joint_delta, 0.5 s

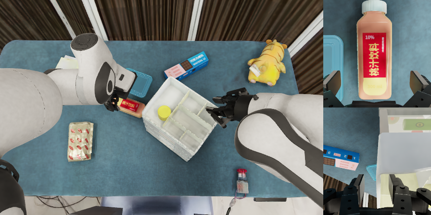R joints 46 -33 -45 -162 24 160 59, 436 -159 239, 35 52 -78, -83 56 -1, 32. L joints -9 12 0 -135 -12 145 64, 498 164 95, -4 -11 -99, -95 30 1, 85. Camera 192 -17 845, 35 3 -94, 7 -100 -1

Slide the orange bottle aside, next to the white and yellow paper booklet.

R499494503497501496501501 L500494500496500499500500
